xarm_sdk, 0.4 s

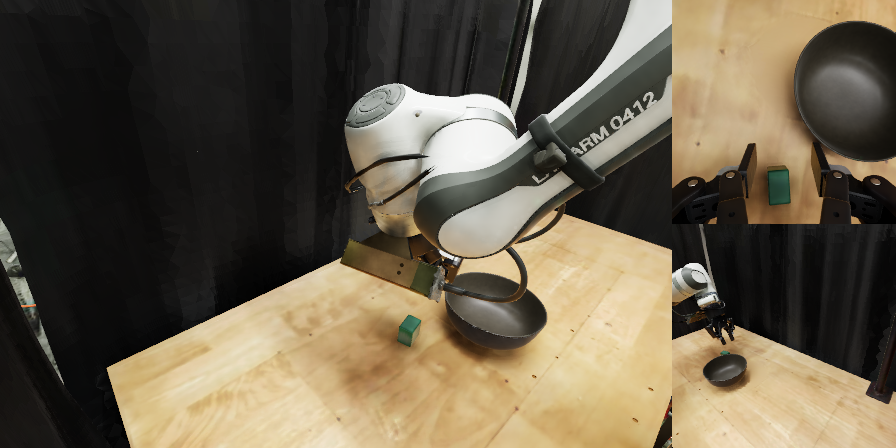R 562 153 112, 4 -47 -88, -96 -27 10, 48. Camera 262 568 481, 71 -52 -48, -58 -82 2
arm.set_servo_cartesian([561.9, 152.7, 111.6, 173.7, -27.3, -71.5])
arm.set_gripper_position(469)

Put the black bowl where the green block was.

arm.set_servo_cartesian([565.3, 108.1, 110.6, 167.3, -7.7, -72.5])
arm.set_gripper_position(451)
